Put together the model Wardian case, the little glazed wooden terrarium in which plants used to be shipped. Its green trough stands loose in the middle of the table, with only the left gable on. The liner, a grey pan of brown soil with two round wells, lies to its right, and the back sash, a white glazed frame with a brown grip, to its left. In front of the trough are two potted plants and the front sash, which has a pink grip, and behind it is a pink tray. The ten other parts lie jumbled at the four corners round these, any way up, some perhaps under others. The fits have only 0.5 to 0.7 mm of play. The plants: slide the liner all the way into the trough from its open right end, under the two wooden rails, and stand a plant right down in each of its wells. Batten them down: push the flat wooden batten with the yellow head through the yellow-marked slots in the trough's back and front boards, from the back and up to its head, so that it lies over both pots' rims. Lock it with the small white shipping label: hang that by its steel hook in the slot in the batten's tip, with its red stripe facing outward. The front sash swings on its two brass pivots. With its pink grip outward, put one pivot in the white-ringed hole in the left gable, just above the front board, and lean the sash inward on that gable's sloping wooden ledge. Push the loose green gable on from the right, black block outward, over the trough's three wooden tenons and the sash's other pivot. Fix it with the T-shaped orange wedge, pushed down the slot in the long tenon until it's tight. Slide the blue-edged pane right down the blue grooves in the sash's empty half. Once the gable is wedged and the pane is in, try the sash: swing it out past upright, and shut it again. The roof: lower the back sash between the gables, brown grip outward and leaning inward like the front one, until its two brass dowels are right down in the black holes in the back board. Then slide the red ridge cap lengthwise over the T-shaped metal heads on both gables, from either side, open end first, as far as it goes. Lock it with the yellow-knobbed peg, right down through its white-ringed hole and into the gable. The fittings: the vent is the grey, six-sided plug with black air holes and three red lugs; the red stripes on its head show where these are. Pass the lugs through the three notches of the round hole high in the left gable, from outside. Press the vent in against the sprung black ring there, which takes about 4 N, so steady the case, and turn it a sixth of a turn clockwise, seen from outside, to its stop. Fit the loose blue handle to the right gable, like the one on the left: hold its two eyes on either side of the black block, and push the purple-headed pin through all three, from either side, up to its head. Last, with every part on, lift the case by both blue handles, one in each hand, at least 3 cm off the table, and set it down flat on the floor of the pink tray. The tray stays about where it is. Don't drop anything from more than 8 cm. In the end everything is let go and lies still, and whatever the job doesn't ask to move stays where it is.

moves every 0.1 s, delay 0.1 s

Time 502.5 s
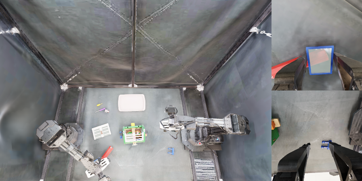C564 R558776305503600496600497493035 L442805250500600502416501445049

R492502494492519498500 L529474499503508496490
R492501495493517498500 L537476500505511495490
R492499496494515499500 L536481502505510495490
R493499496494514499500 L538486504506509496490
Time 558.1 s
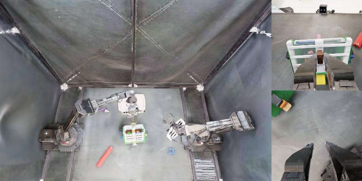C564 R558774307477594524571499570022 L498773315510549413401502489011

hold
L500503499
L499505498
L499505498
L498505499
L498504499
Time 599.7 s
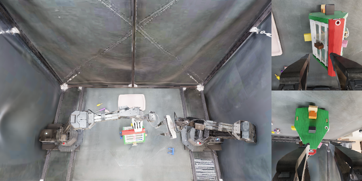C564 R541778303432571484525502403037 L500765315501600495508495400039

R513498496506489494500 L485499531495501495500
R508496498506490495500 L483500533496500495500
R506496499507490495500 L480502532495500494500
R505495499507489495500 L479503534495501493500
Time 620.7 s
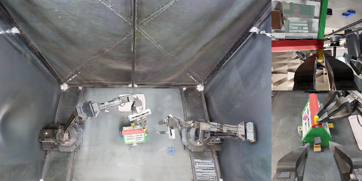C564 R535767306413549498499503600037 L515767307530555422594499535011

L500502500
L500502500
hold
L500502500
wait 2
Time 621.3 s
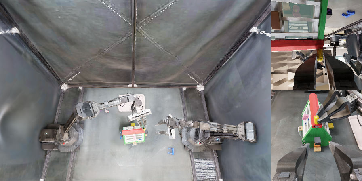C564 R535767306413549498499503600037 L515767307530556423594499535011

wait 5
L499502500
L500501500
L500499500
L500500500501500500514
L500500500501500500511
L500499501500500500508
L500496498
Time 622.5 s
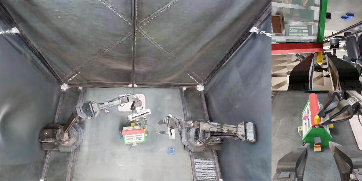C564 R535767306413549498499503600037 L515769308530558424593498536020

L500495498
L500496498
L498491506
L495487515
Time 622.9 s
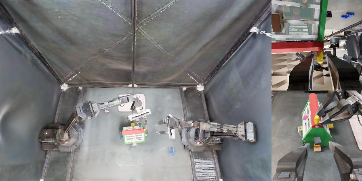C564 R535767306413549498499503600037 L515768308530557423594499535021

L492489524503501497500
L490493530506502494500
L489498531508504491500
L488498528510505489500
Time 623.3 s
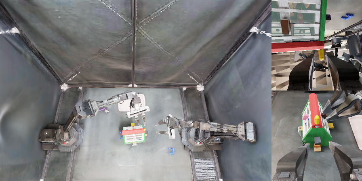C564 R535767306413549498499503600037 L511768315529559425595493531021

L485500527512507488500
L482503529513508487500
L479504531514509487500
L478506532515509487500
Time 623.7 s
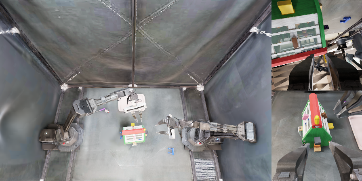C564 R535767306413549498499503600037 L505771323529565430595476518021

L477506531515510487500
L476507530515511487500
L475507528514512488500
L474507527514512489500
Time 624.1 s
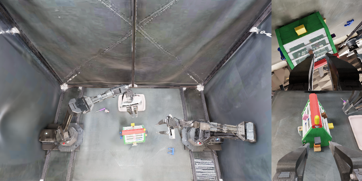C564 R535767306413549498499503600037 L498775331530571436593462500021

L473507527514513489500
L472507526514514489500
L471507524514514490505
L471508524514514491505
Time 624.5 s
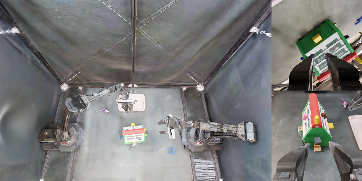C564 R535767306413549498499503600037 L489779339528577443585452477022

L471508522514515491500
L470508522513515492500
L469508520513516492500
L469508520512516492500
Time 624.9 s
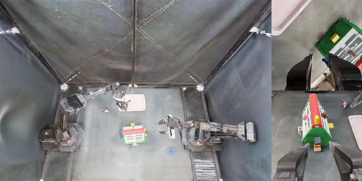C564 R535767306413549498499503600037 L478784345525583450573450454025

L468508518512517493500
L468509518511517494500
L467509516511518494500
L467509515511518494500
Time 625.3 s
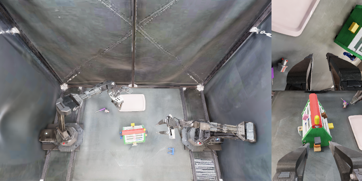C564 R535767306413549498499503600037 L466788350521587456553452430025

L467508514510518495500
L467508512510518495500
L466509511509518496500
L468509510508518496500
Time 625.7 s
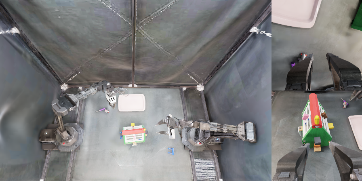C564 R535767306413549498499503600037 L455792353516591461532458415025

L478506507505512497500
L481505506504510498500
L482504505504510498500
L482505504504510498500
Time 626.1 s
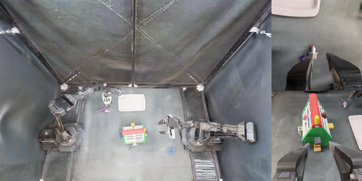C564 R535767306413549498499503600037 L448794355513592463516461409025

L485504504504508498500
L489502504503505499500
L491503503502504499500
L491503502502504499500
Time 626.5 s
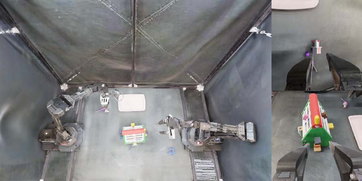C564 R535767306413549498499503600037 L445796355511593465509464407025

L491503503502504499500
L490504502502505499500
L491503503502504499500
L494502502
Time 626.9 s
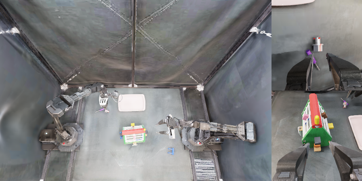C564 R535767306413549498499503600037 L442797355510593465503465406025

L496500502
L498499502
L498499503
L498499503
L498499503
L498500502
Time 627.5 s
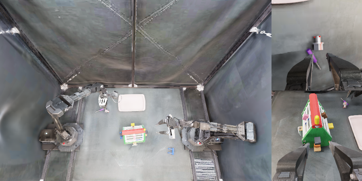C564 R535767306413549498499503600037 L441797355510594466502466406025

hold
hold
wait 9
L501506497
L501511495
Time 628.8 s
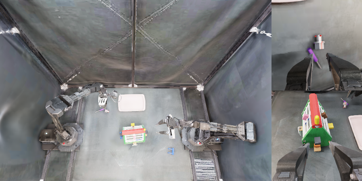C564 R535767306413549498499503600037 L441797356510594466502466406025

L502516493
L502516492
L502516492
L502515491
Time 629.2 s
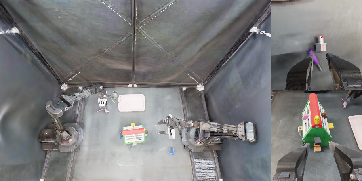C564 R535767306413549498499503600037 L441801355511594468503467405025

L502511493
L502511492
L502512493
L503513492
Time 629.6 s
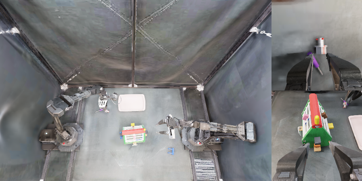C564 R535767306413549498499503600037 L441803354511594468503467405025

L502513492
L502510493
L502508494
L501506495
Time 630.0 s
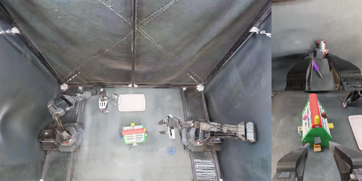C564 R535767306413549498499503600037 L441805353511594468503467406025

L502506495
L501506495
L500505496
L499505497
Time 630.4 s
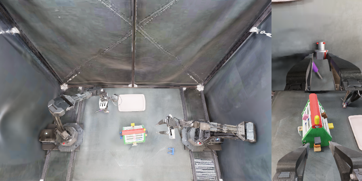C564 R535767306413549498499503600037 L442806352511594467502467406026

L499504499
L499504499
L499503499
L499504499
L499504498
L499503499
L499503499
L499503499
L499503499
L499503499
L499503500
L499503499
L499498502
L498493504
L498488506500500501508
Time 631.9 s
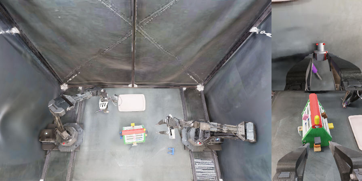C564 R535767306413549498499503600037 L441806352510594466501466406026

L500483508500500500508
L501486508501499499505
L502489508
L502491507502498499500
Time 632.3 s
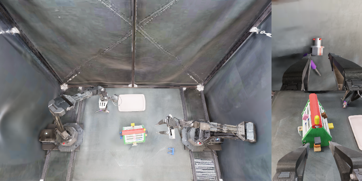C564 R535767306413549498499503600037 L441804352508593465500464407033

L502491507
L503492506
L503492507501498498500
L502494505
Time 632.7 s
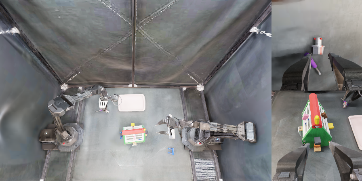C564 R535767306413549498499503600037 L441803353508593465500465406033

L501496503
L501498501
hold
hold
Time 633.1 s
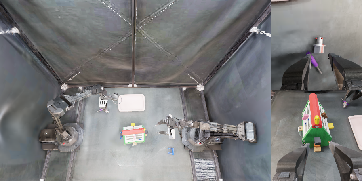C564 R535767306413549498499503600037 L441802354509593466501465406033

hold
L500501499500503500500
L501501499500506500500
L501502499501509500500
L502503499500510500500
L502507496500510501505
L502510495499508501505
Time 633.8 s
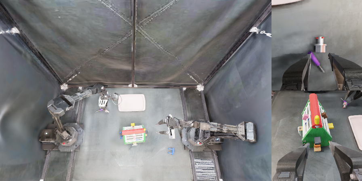C564 R535767306413549498499503600037 L441802354507594466493467406035

L502510495499506501500
L501510496500504501500
L501511495
L501513493
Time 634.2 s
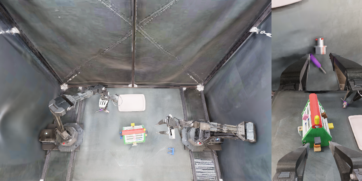C564 R535767306413549498499503600037 L442803354506594467490468406038

L500514491
L498512491498502501500
L498509493498502501500
L498507493
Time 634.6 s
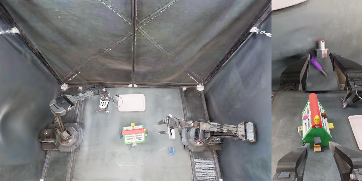C564 R535767306413549498499503600037 L443805354507594467489468406038

L497507493498502502500
L498507494
L498507494
L498505495
L499503496
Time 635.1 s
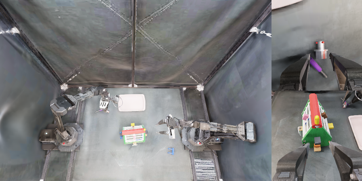C564 R535767306413549498499503600037 L442806353505594466489467406038

L500501498
hold
hold
hold
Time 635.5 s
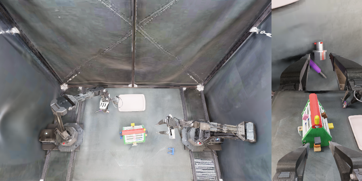C564 R535767306413549498499503600037 L442807352505594465488466407038

hold
L500500501500500499462
L500500500500500500462
L500500500500499500476
L500500500500499500480
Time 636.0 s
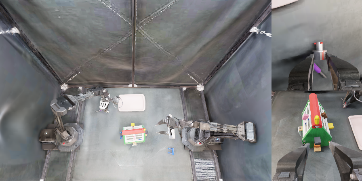C564 R535767306413549498499503600037 L442807352505594465488466407021

L500500500500499500480
L500500501500499500480
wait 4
R496501497500497497500 L501491500
R493503493499495494500 L501482498
R489507490499493489500 L509475489501498496490
R487511490500492485500 L517471483503496493490
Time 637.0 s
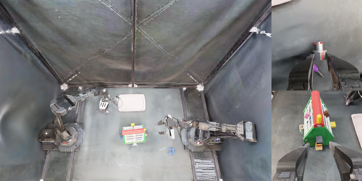C564 R533768304417555494496505600037 L442804351505593464490465407021

R489513492502493485500 L522472473502495491490
R491512496503495486500 L522475468501495491490
R492511498503496487500 L521477467501495491490
R491510501504497488500 L520478466501494490490
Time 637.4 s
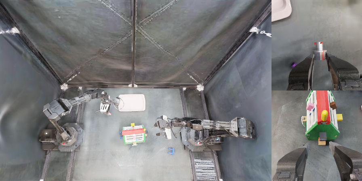C564 R531773303427568490491505599037 L448796342515593466493467406021

R490510504505498488500 L519478465500494490490
R490511505505499488500 L518478464499494490490
R493507503504499492500 L513486475499496493490
R490504501503499496500 L511486474498496493490
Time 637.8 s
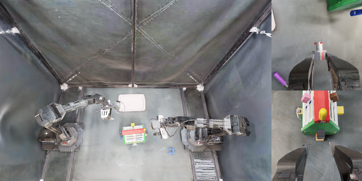C564 R528778304439579493491503600037 L454790330527591468497467406021

R485503501503499497500 L512484470498494492490
R482504501503499497500 L514481463497493490490
R487501499 L510486473498496493490
R488499498 L509487474497495493490
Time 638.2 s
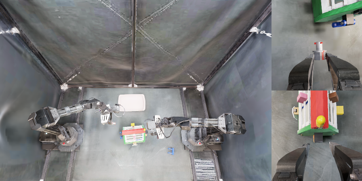C564 R524781305444583495491500600037 L458785320538587467501464407021

R485498497 L509487470495493492490
R483499497 L511484464494492491490
R487497497 L508489475496496494490
R493495498 L509491480497496495490
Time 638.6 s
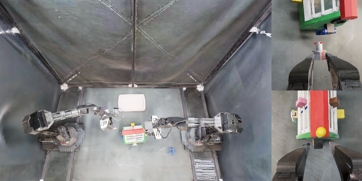C564 R520782305445583495491500600037 L460781310547581466506459409021

R495495498 L510493481496495495490
R496495497 L511492479496495494490
R497495498 L510493481496496495490
R497495498 L507494488497497497490
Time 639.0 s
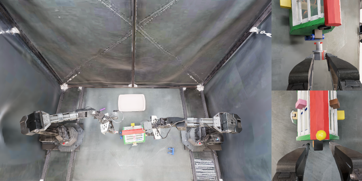C564 R519782305445583495491500600037 L463779303554577466509454412021

R497495499 L508498494
R498496499 L509500497
R499497499 L511501499
R499498499 L512501499
